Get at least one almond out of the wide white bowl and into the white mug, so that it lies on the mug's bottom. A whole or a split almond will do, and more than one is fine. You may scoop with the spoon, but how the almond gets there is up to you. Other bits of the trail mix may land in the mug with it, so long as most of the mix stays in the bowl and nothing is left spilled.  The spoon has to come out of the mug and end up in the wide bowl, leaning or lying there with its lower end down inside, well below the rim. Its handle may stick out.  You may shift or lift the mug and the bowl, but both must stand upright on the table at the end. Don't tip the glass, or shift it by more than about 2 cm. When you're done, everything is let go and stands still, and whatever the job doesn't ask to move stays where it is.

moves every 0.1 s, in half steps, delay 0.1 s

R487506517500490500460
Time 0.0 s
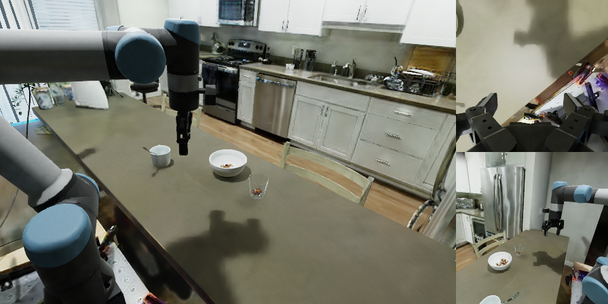C529 R474581403497600501506501400085

R476510534500482500460
R446524574500460500460
R422536608499440503490
R398546638499424503469
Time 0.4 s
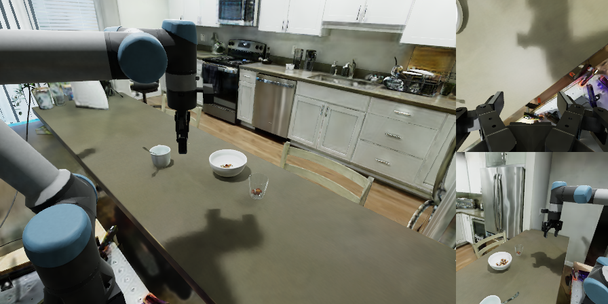C529 R471582407498600501513501401062

R382552658499412503484
R373556668497406503493
R368558674498402501493
R365558677498402501500
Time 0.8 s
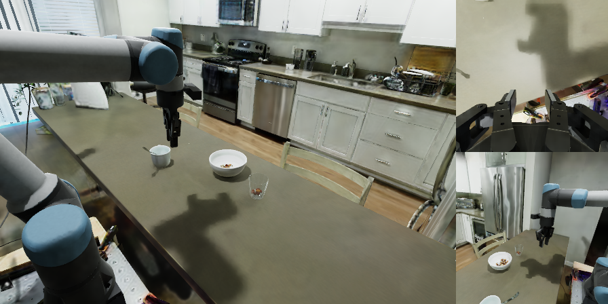C529 R459587425497600499546501411038

R364560679498400501500
R364560679498400501500
R364560679496400501500
R373556668496406501500
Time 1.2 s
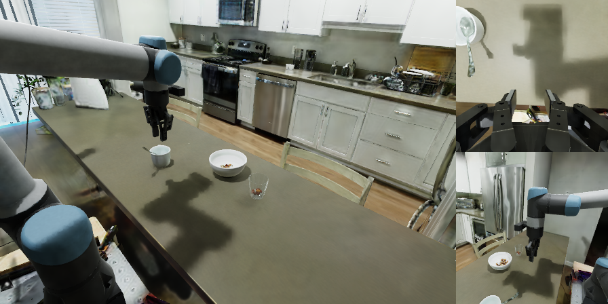C529 R443594447497600497578500437038

R381552656498412501500
R402542626498430501500
R421534600498444501500
R447524565498462501500
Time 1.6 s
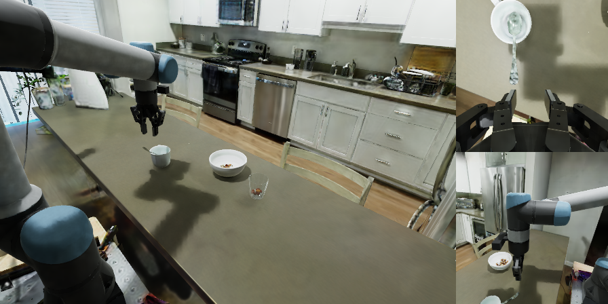C529 R429600466498600496595500469038

R467516539498478501500
R482510521500488500500
R491506510500494500500
R493504505
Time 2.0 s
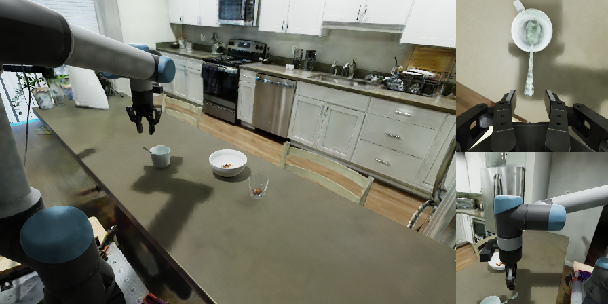C529 R425602472499600495598500480038

R496504501
R496504501
hold
hold
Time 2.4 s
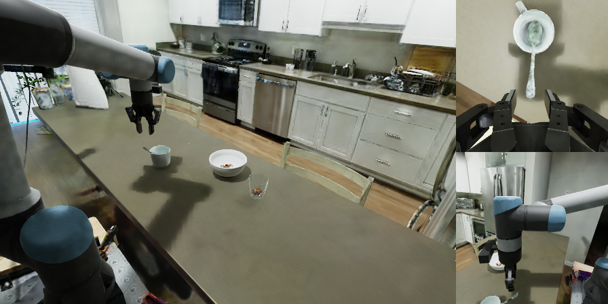C529 R424602472499600495598500482038

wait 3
R503514501494504500500
R503528503490508501500
R506558506482512504500
R507584508476518504500
R507600508479514505500
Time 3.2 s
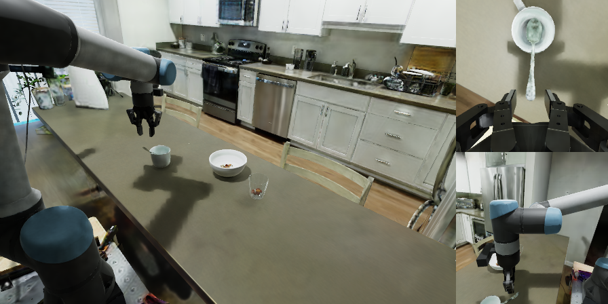C529 R424606473498600491598500479038

R506608506484512503500
R503596503490508501500
R503582501494504502500
R502556499
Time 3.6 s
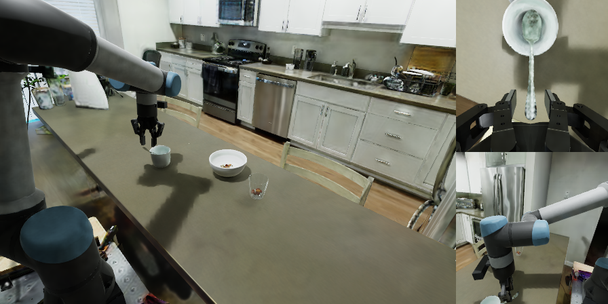C529 R425618474496599484597500474038

R502536499
R501520497
R501510497
R501506497
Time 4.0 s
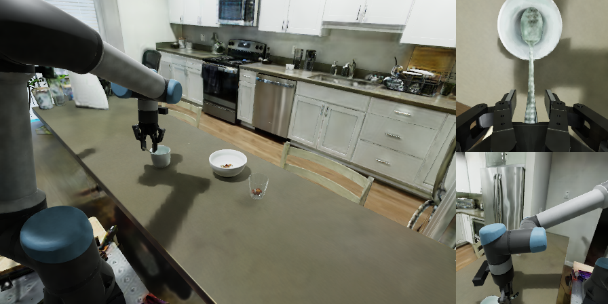C529 R425623474495599483597500474038

R501504497
hold
hold
hold
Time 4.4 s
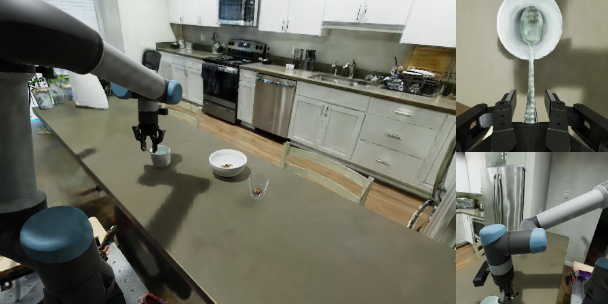C529 R425624474495598483596500474038

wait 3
R500498500500500500462
R500498500500500500462
R500498500500500500462
R501496502
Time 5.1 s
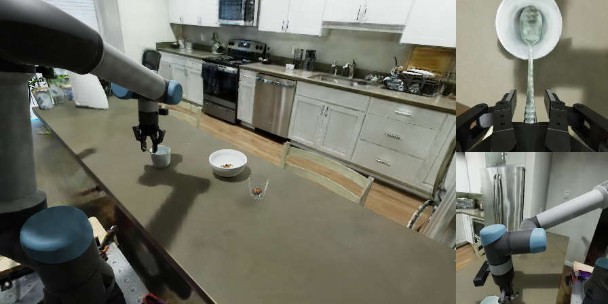C529 R425624474495598483596500474030

R501496502500500500478
R501496502500500500489
R501476502500500500488
R501456502500500500488
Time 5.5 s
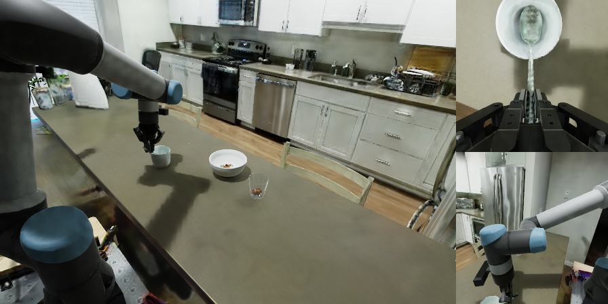C529 R425623474495598483596500474011

R500408500
R500366500
R540356492506502498490
R578360485511504496490
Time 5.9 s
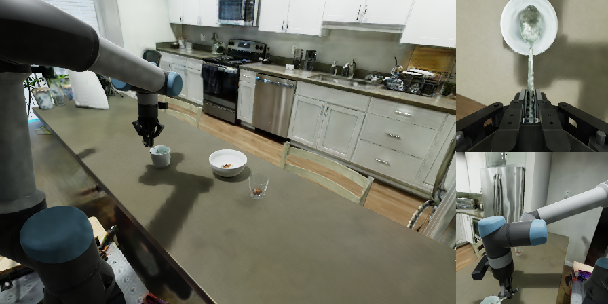C529 R425615474495598483596500473011

R625408477517506494490
R663456468521506493490
R689496463525508491490
R702522460526508491490
